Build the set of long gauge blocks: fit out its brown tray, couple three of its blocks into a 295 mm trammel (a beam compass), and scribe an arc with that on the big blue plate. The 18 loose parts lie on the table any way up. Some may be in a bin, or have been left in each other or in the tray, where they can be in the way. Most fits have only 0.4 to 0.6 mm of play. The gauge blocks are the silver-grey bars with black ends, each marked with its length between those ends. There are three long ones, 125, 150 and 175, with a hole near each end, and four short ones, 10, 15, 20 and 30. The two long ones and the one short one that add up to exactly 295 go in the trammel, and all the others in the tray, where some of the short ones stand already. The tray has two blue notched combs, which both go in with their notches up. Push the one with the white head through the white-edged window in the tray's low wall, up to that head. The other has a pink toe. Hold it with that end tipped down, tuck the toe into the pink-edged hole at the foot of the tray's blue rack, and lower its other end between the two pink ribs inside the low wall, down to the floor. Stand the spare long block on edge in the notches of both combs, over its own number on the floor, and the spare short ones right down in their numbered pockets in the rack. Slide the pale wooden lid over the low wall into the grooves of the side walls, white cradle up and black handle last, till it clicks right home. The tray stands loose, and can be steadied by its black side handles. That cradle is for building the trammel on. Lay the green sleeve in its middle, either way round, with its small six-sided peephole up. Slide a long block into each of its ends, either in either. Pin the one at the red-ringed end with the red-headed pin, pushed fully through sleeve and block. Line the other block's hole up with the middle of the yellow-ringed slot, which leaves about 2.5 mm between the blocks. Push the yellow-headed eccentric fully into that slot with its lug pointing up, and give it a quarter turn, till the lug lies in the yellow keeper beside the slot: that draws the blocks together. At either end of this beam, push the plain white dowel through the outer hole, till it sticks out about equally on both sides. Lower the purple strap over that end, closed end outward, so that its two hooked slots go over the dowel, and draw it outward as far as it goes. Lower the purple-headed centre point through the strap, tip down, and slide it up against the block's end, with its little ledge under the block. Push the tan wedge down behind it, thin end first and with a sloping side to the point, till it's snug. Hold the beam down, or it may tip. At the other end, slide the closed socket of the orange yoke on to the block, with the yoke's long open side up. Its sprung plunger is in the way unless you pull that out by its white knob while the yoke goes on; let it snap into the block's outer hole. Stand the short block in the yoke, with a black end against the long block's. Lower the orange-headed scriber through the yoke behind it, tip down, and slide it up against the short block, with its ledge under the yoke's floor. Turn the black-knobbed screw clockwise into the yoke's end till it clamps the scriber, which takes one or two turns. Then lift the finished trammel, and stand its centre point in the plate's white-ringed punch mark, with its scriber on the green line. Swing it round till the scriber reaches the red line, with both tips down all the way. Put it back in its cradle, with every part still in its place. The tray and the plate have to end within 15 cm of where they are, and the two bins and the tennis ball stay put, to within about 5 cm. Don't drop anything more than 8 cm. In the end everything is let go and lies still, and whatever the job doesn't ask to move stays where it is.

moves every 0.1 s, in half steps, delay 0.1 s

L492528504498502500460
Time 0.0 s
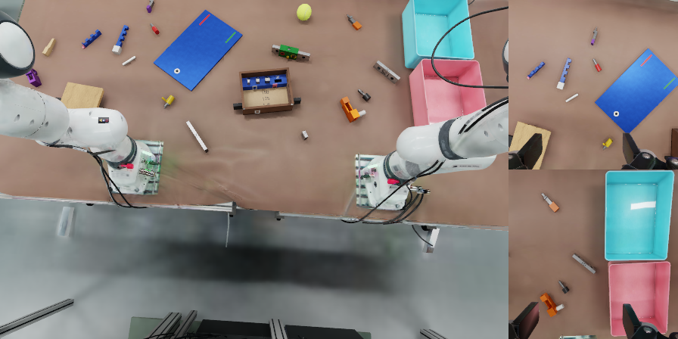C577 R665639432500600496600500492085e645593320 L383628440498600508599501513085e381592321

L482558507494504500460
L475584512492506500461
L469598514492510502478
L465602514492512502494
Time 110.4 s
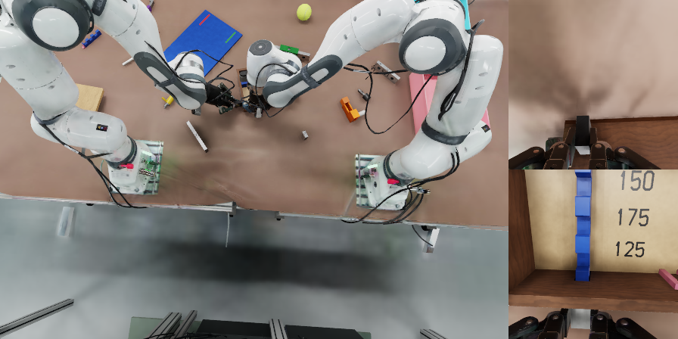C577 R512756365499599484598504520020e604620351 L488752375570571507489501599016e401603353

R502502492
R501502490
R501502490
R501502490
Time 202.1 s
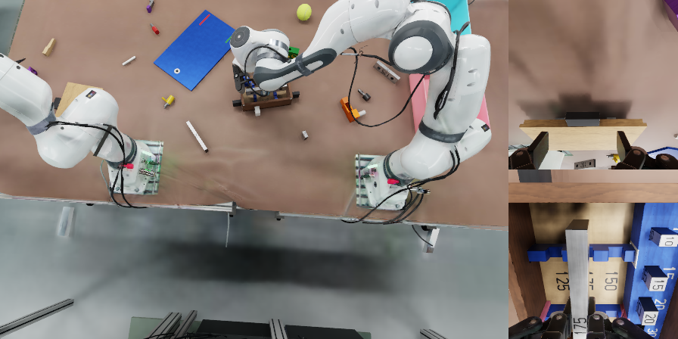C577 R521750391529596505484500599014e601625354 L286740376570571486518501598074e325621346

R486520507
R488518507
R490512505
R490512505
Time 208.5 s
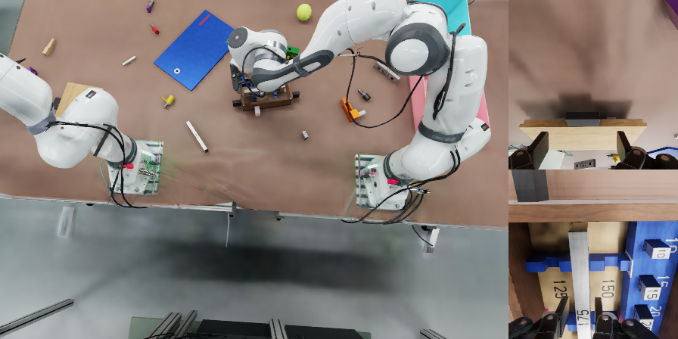C577 R517749391527596506485498599028e600626353 L286740376570570486518501598074e325621346

R478414503502510500507
R487442513504524502506
R493468518508538506500
R499488522510546507500
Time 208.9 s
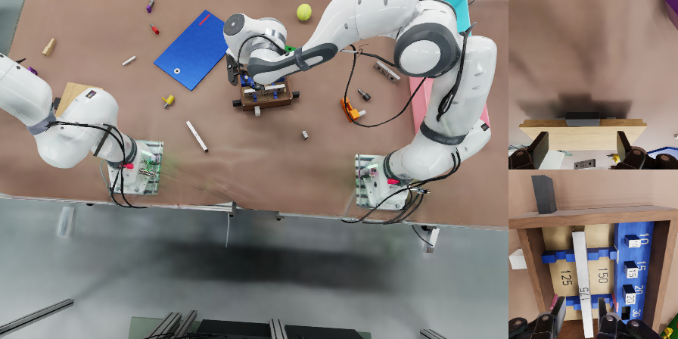C577 R514737391525597506492496600035e601621350 L286740376570570486518501598074e325621346

R504500526511550509500
R504502528511552511500
R506502526509552512500
R509500523509552512500
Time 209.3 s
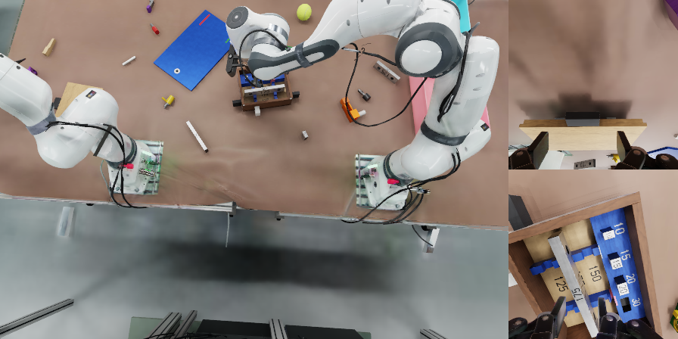C577 R514736394522597505517492598035e602620350 L286740376570570486518501598074e325621346

R511498521509552510500
R511496521509552510500
R511496519509552510500
R509496519509554510500
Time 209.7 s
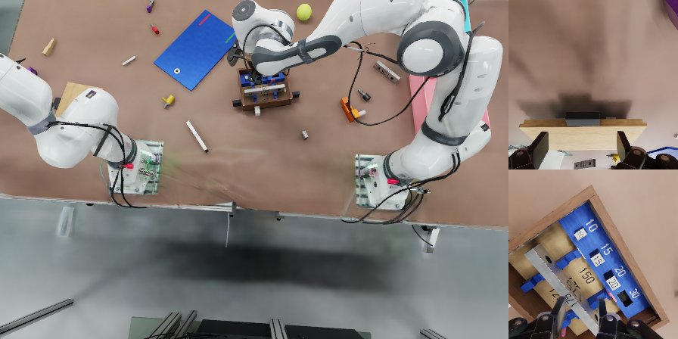C577 R515736397517598503543490590035e603620350 L286740376570570486518501598074e325621346

R511496519509554510500
R511498519507554510500
R511498519507552510500
R511498519505552510500
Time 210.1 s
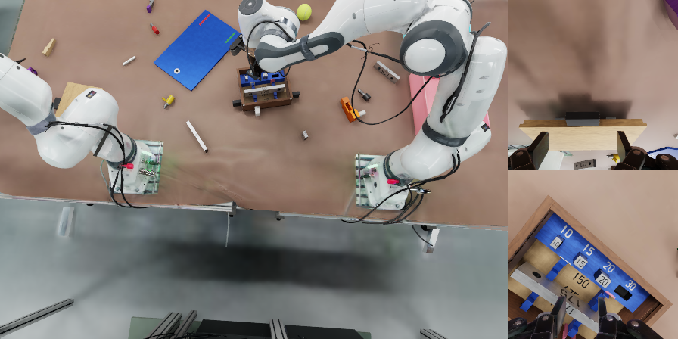C577 R516736400512599502566490574035e605618349 L286740376570570486518501598074e325621346

R511498519505552510500
R509498519505552510500
R509498519503552510500
R509498519503552510500
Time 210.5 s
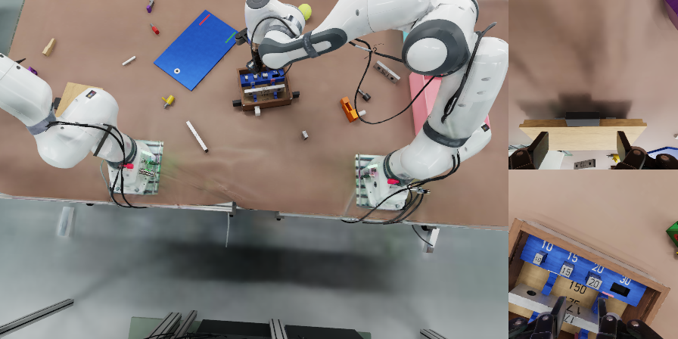C577 R517736403507600501584493553035e606617349 L286740376570570486518501598074e325621346

R509498517500552508500
R509498513500538506500
R507498512500536506500
R507498512500540506500
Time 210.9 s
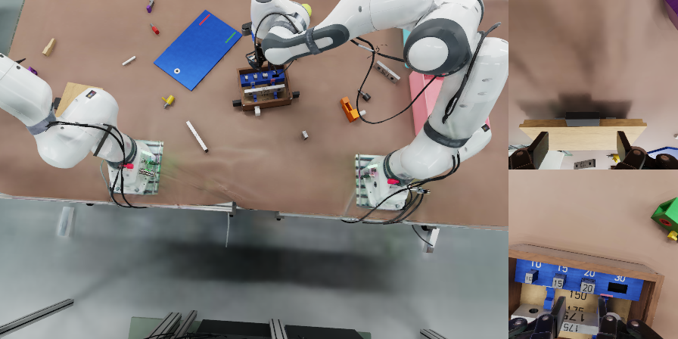C577 R518736406503600500595497531035e607616349 L286740376570570486518501598074e325621346

R507500510500532504500
R506500506500520502500
R504500502500508500500
hold
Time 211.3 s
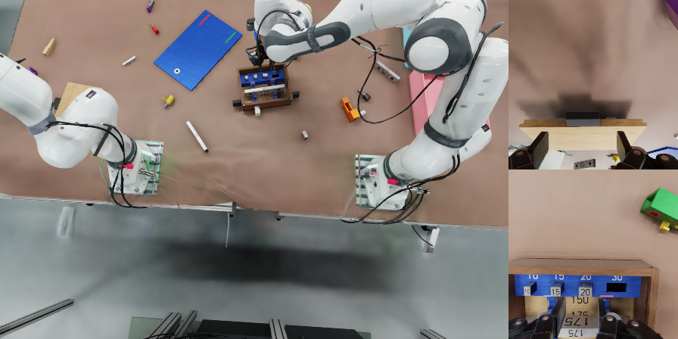C577 R519735408501600500599499517035e608616349 L286740376570570486518501598074e325621346

hold
hold
R502522498498502502500
R502540498496502502500
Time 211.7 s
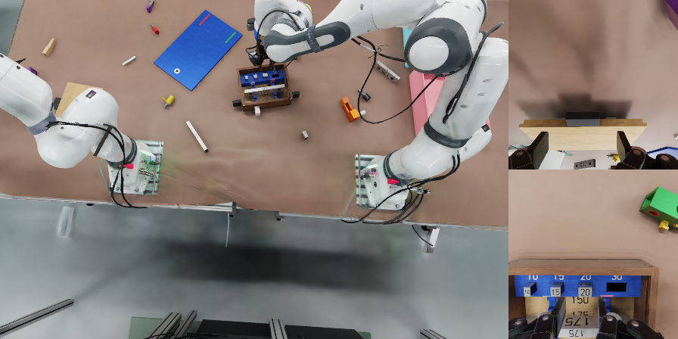C577 R519736408500600500599500516035e608616349 L286740376570570486518501598074e325621346

R502546498
R498550500
R492550500
R488548503496500502500
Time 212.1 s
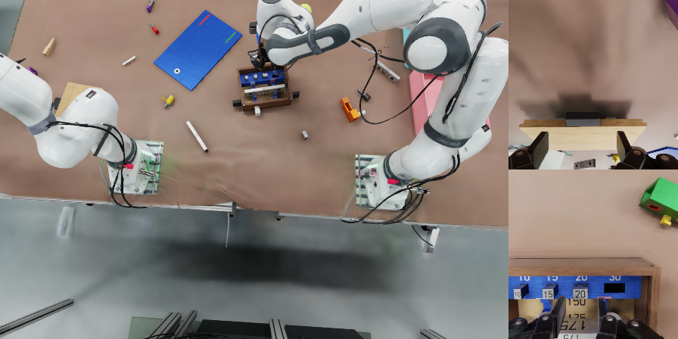C577 R520740407500600499599500515035e608616350 L286740376570570486518501598074e325621346

R488544503
R488534505
R488530505
R488530505
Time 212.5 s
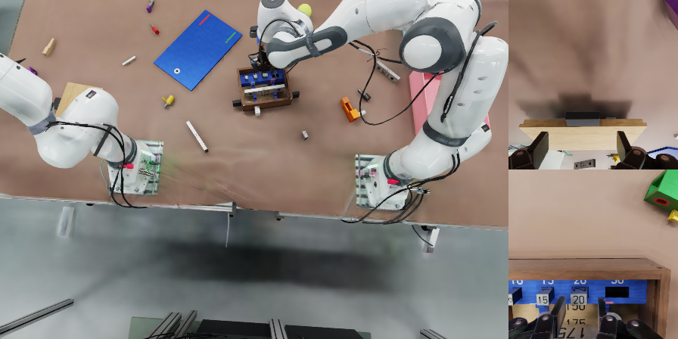C577 R520744406499600498599501515035e607618351 L286740376570570487518501598074e325621346

R488530505
R488534505
R488530505
R488526505
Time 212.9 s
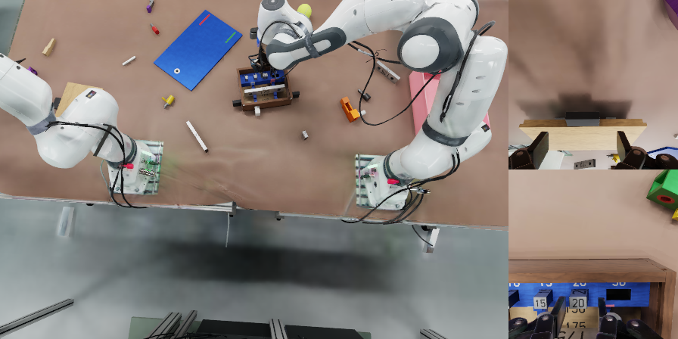C577 R520747406499600497599502514035e607619352 L286740376570570487518501598074e325621346

R488520507
R488516507
R488512507
R490508509
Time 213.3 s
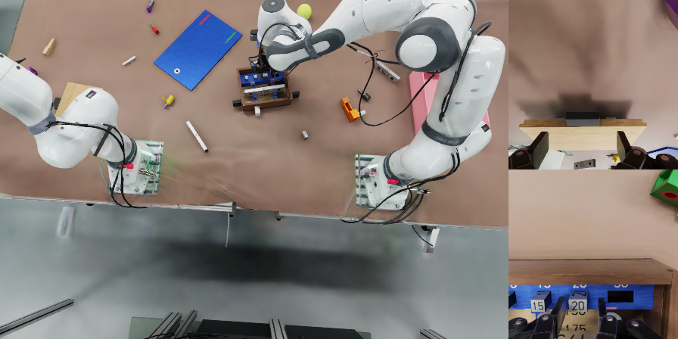C577 R520749406499600496599502514035e606620353 L286740376570570487518501598074e325621346

R491504511
R495502510
R498500508
R502500504
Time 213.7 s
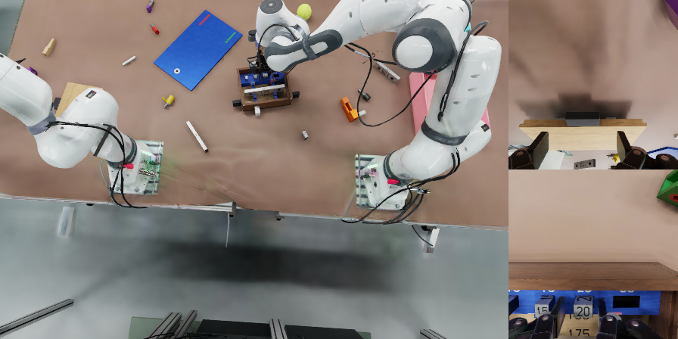C577 R518750407498600497599502515035e605622353 L286740376570570487518501598074e325621346

R504498500
R504498498
R504498498
R504498498
R504498498
R504498498
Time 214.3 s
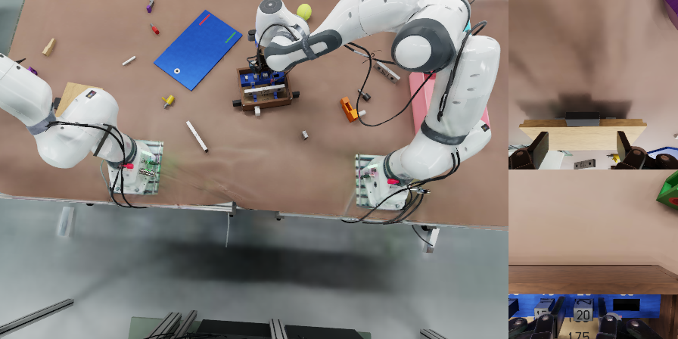C577 R518750407499600498599502515035e605622354 L286740376570570487518501598074e325621346

R502498498
hold
hold
R502496498500500500465
R502496498500500500465
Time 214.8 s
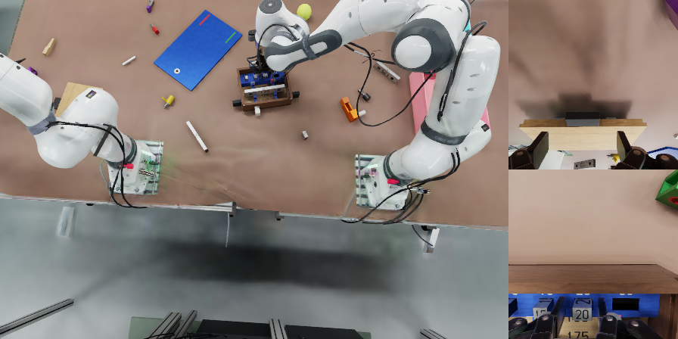C577 R519750407499600497599501515034e605622354 L286740376570570487518501598074e325621346

R502496498500500500467
R502496498500500500481
R502496498500500500481
R502496498500500500481
R502496498
R502498498
hold
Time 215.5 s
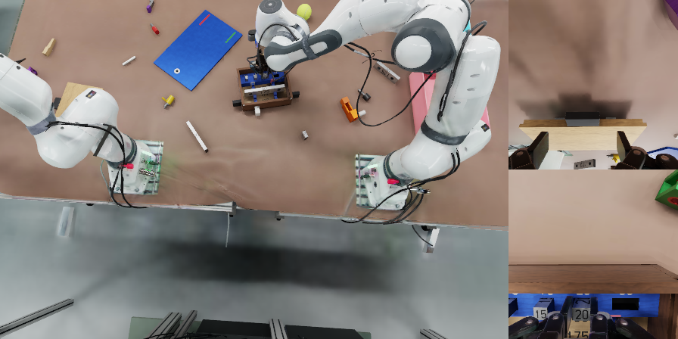C577 R519750407499600497599501515020e605622353 L286740376570570487518501598074e325621346

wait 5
R502490498
R502480498
R502472500
R502466500
R502460500
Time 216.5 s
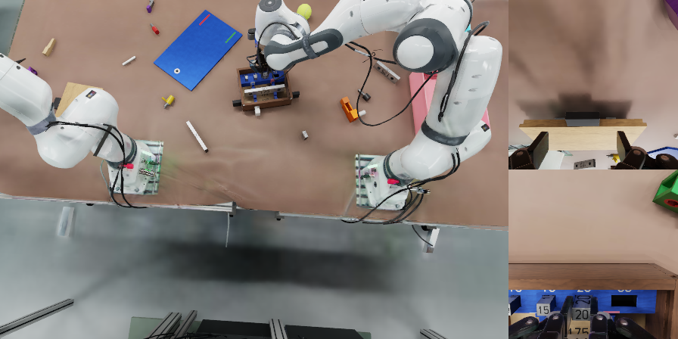C577 R519747407500600498599501515020e605621353 L286740376570570487518501598074e325621346

R502456500
R502436498
R500416496
R498432496496502504490
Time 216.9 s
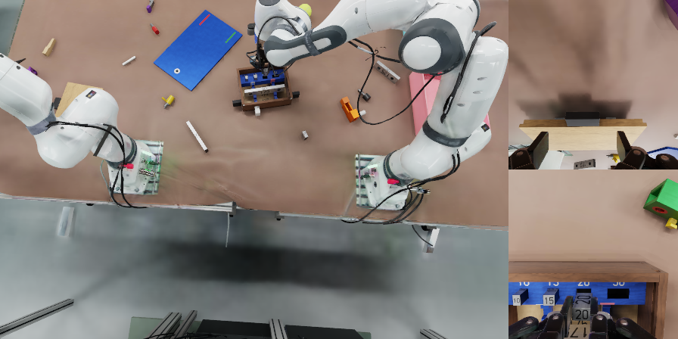C577 R519740408501600500599499516020e607618350 L286740376570570487518501598074e325621346

R498454494494502504490
R496482494494500504490
R496502492492500504490
R496510492492500504490
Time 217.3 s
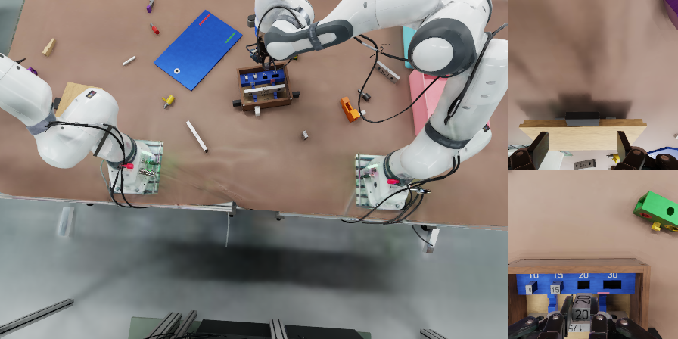C577 R520732408501600501599499515020e608614347 L286740376570570487518501598074e325621346

R494508494492500504490
R494508496494500504490
R494506500494498504490
R494506500
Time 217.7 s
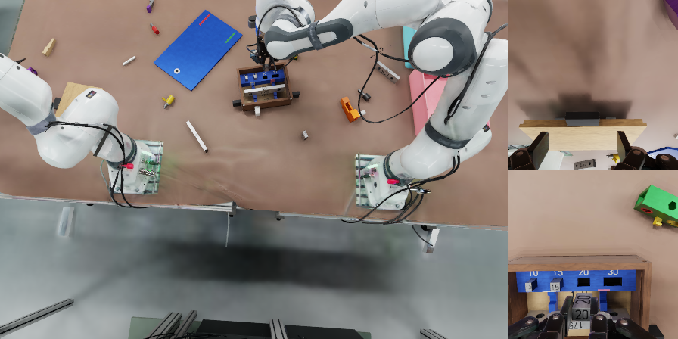C577 R520733407500600498599500514020e609614348 L286740376570570487518501598074e325621346

R492504502
R492502502
R492500502
R490498505
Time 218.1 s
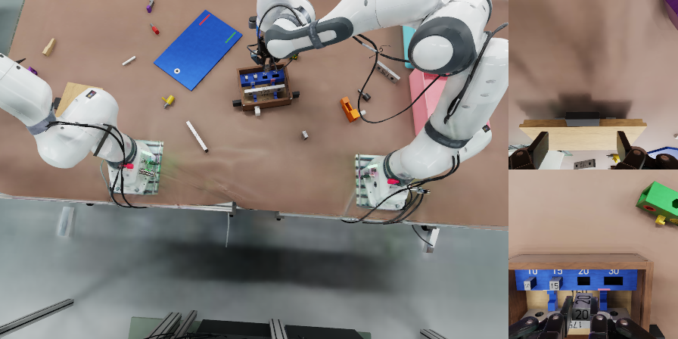C577 R520733407500600497599501515020e609615348 L286740376570570487518501598074e325621346

R492498506
R494498506
R496500504
hold
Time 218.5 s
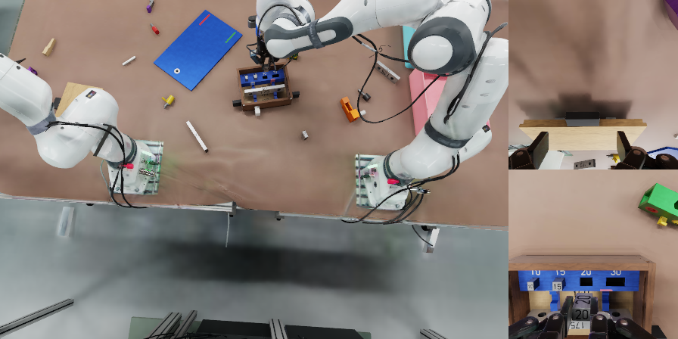C577 R519733407499600497599501515020e609615348 L286740376570570487518501598074e325621346

hold
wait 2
R500492500
R500484500
R502478500
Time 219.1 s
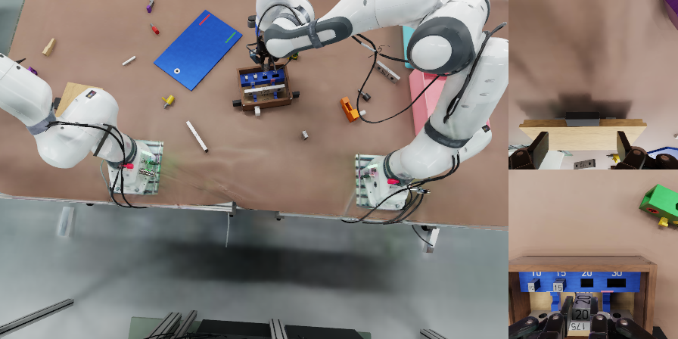C577 R519733407499600497599502515020e609615349 L286740376570570487518501598074e325621346

R504472498
R506460496
R510448493
R519424487
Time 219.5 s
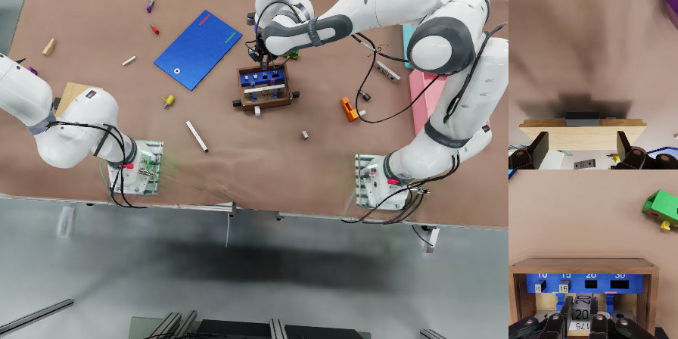C577 R517731408497600497599503515020e609615348 L286740376570570487518501598074e325621346

R527404480
R550410463
R571424446
R586444435504500494490
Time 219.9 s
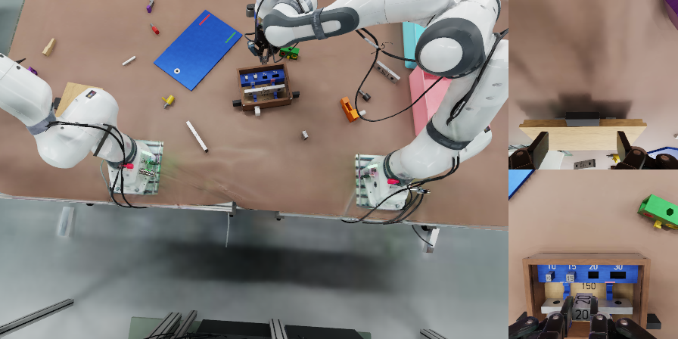C577 R517720407497600496599504515020e611611345 L286740376570570487518501598074e325621346

R604468424504500494490
R611482417504502494490
R613490417506502496490
R594494436506502496490
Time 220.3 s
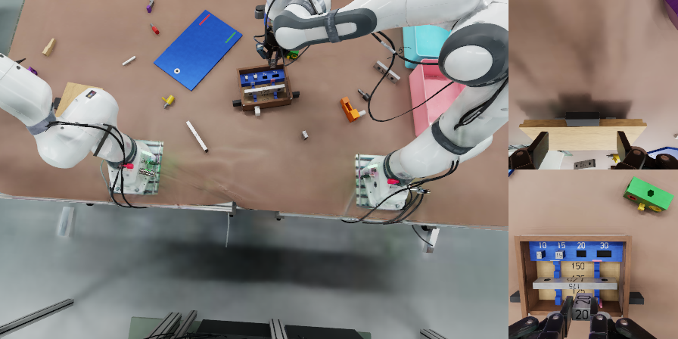C577 R526715398498600496599503516020e617603336 L286740376570570487518501598074e325621346

R594496438508502496490
R594496436506502496490
R598498430506502498490
R585496445506502498490
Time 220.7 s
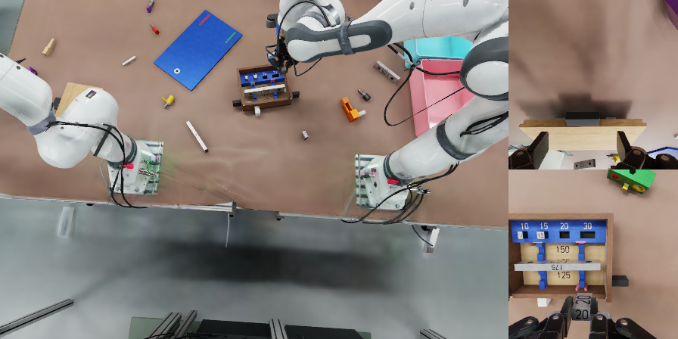C577 R535715390499600496599502515020e622598326 L286740376570570487518501598074e325621346

R591494442508502498490
R594494438508502498490
R600494432508502498490
R587494447508502498490
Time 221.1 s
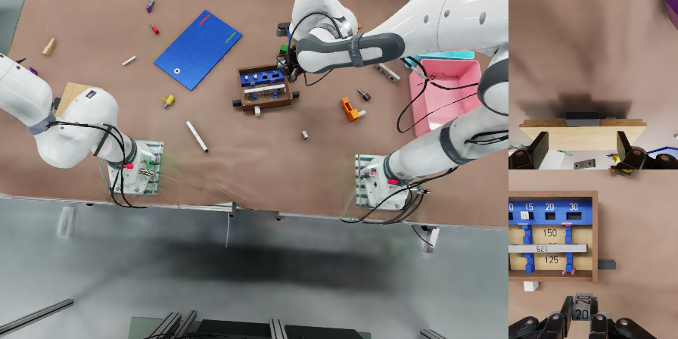C577 R544715382498600496599502516020e626594316 L286740376570570487518501598074e325621346

R591500446510502497490
R593508442510502497490
R591514440508502498490
R589534441508502498490
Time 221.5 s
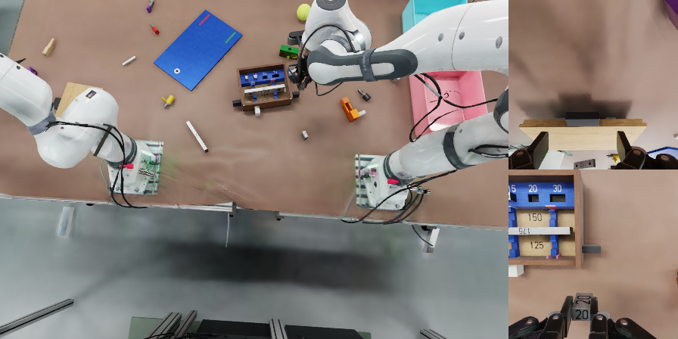C577 R553716374499600497599501516020e630592305 L286740376570570487518501598074e325621346

R583550443508502498490
R573556452508502498490
R564570458506502500490
R556578465506502500490
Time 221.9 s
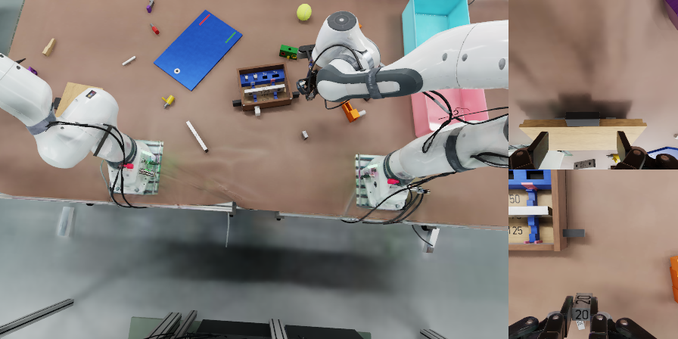C577 R561723367500600498599500516020e632592299 L286740376570570487518501598074e325621346

R550584469
R544590471
R537588474
R533582480
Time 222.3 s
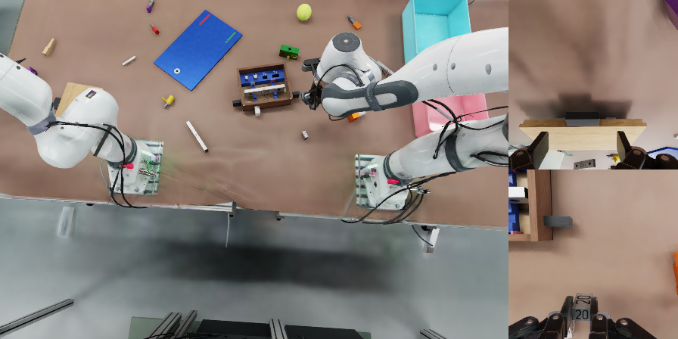C577 R566734363499600500599501516020e631592300 L286740376570570487518501598074e325621346

R529568486
R526556494502504496490
R524546497504504496490
R522540497504504496490
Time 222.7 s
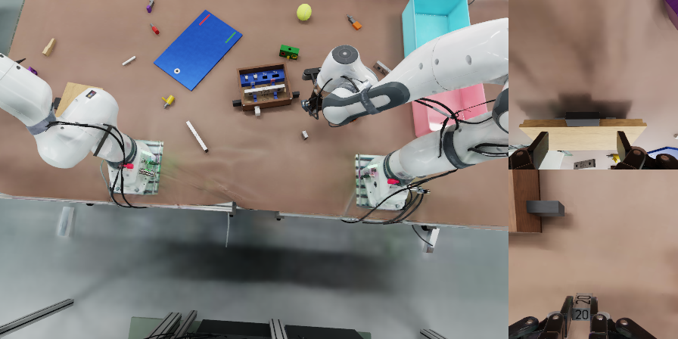C577 R568743361498600499599502516020e629592307 L286740376570570487518501598074e325621346

R522534495504502496490
R522530495
R522528495
R524528495504502496490
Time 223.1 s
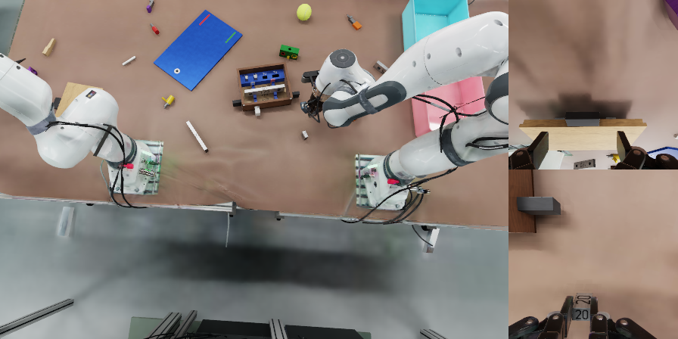C577 R568747361498600499599502516020e627593313 L286740376570570487518501598074e325621346

R524528495
R522522493
R522516493
R520512493
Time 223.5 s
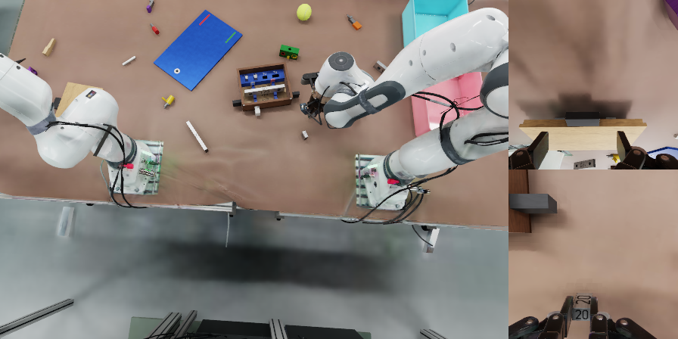C577 R568749361499600499599501516020e626594316 L286740376570570487518501598074e325621346

R520508495
R520506497
R520506497
R520506495
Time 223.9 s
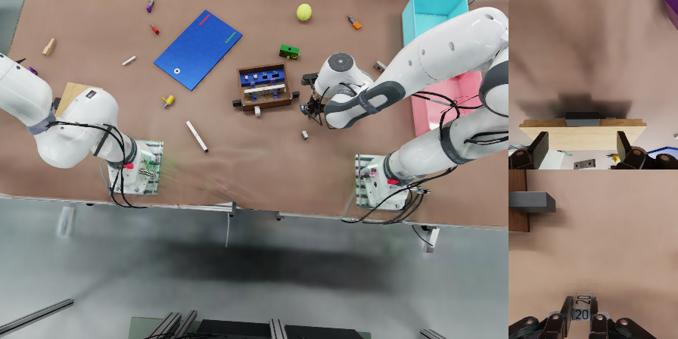C577 R569750361499600500599501516020e626594316 L286740376570570487518501598074e325621346

R516504495
R510502497
R504498500
R500496502
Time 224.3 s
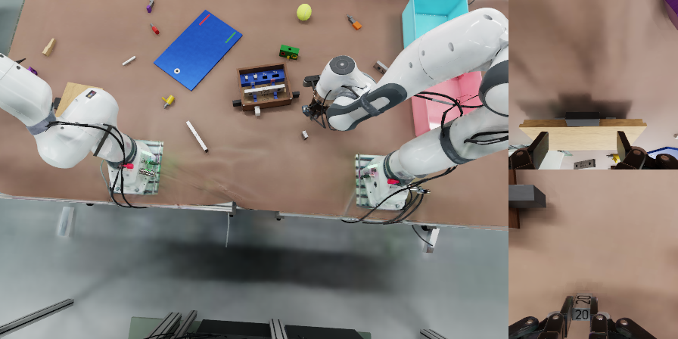C577 R571751360500600500599500515020e626594316 L286740376570570487518501598074e325621346

R500494502
R500494502
R500494502
R500494504
R500496504
R500496502
hold
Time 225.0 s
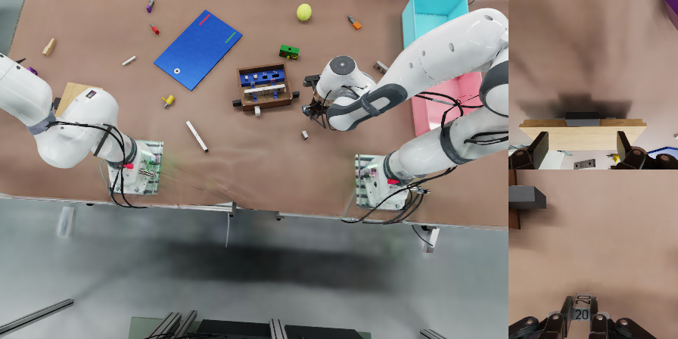C577 R571751361500600501599500515020e626594316 L286740376570570487518501598074e325621346

hold
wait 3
R502506500
R502512500
R502518500
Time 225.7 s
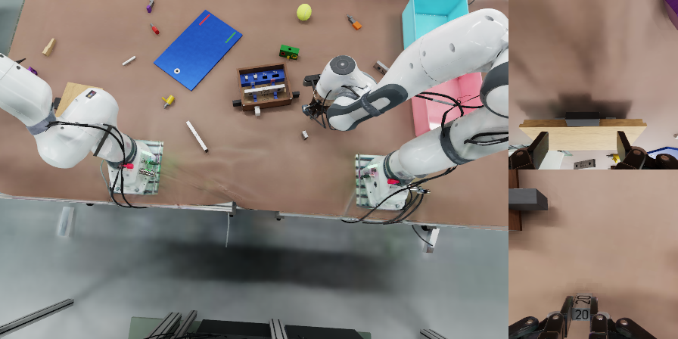C577 R570751361500600501599500515020e626594316 L286740376570570487518501598074e325621346

R500520500
R498524498
R496528498
R496528498496502504490
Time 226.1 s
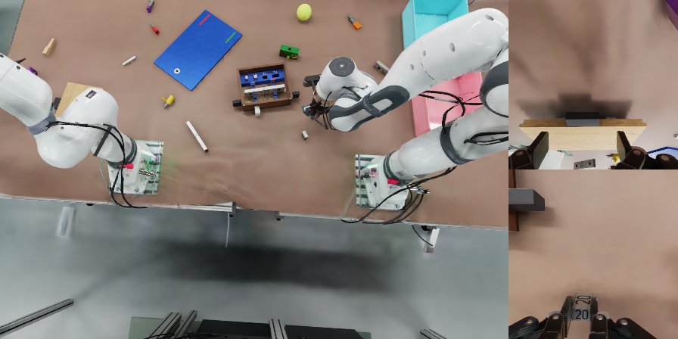C577 R571751361502600503599498515020e626594316 L286740376570570487518501598074e325621346

R494526498494502504490
R492522498494502504490
R492520500
R492518500
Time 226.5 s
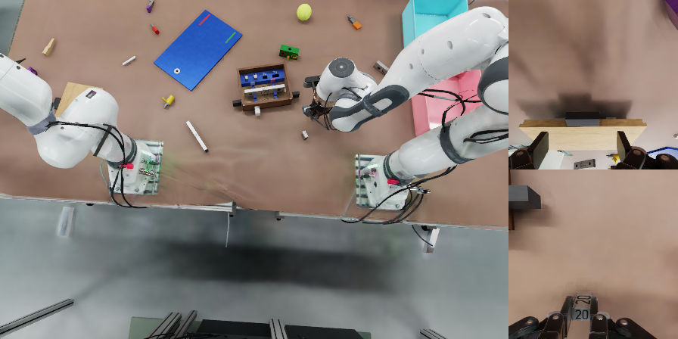C577 R572752361502600502599498515020e626594318 L286740376570570487518501598074e325621346

R490516501
R492516500
R492512500
R492508500
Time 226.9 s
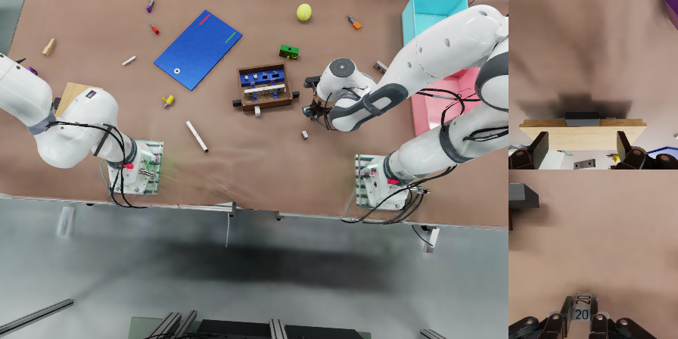C577 R571754361500600501599500513020e625595320 L286740376570570487518501598074e325621346

R492502502
R494496502
hold
hold
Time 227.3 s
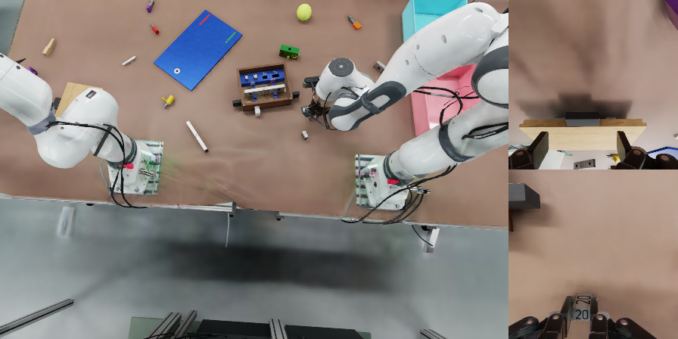C577 R570755361499600500599501514020e625595322 L286740376570570487518501598074e325621346

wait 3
R502498500
R504498502
R504498502
R504498502
R504498502
R504498502502500500514
R502498502502500500514
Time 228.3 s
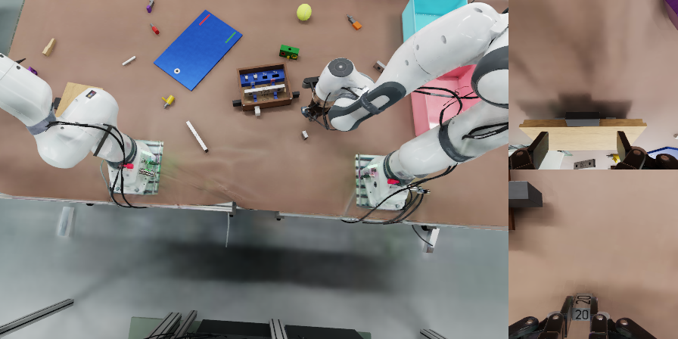C577 R570755361500600500599500514020e625596322 L286740376570570487518501598074e325621346

R502496502502500500514
R502496500502500500507
hold
hold
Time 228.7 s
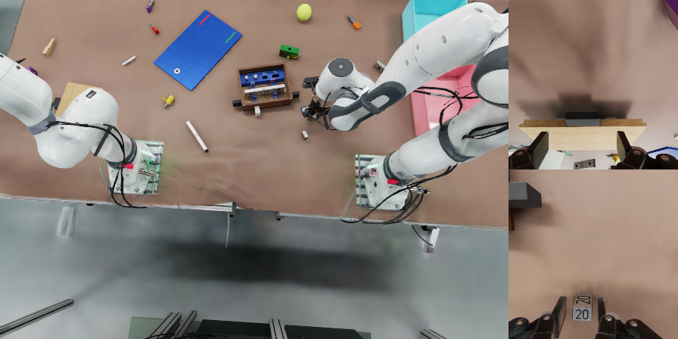C577 R570755361500600500599500514033e625595322 L286740376570570487518501598074e325621346

hold
hold
R504500500
R504502498
R506502498
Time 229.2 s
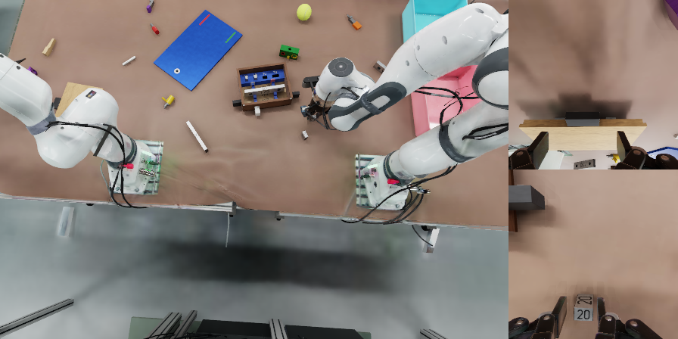C577 R570754361499600501599500515033e625595321 L286740376570570487518501598074e325621346

R504502496
R502502498
R500500498
hold
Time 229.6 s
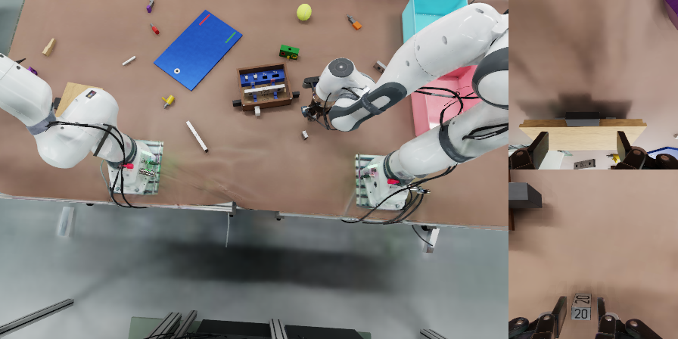C577 R571754361500600501599500515033e625595321 L286740376570570487518501598074e325621346

hold
R500476500
R500452500
R495428488500494500505
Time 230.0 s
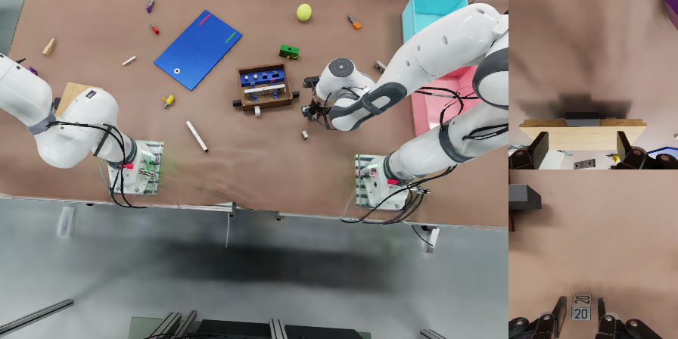C577 R571754361500600501599500514033e625595319 L286740376570570487518501598074e325621346

R491408479500488500505
R477422453502478500500
R470444434502470500500
R465470424500468500500
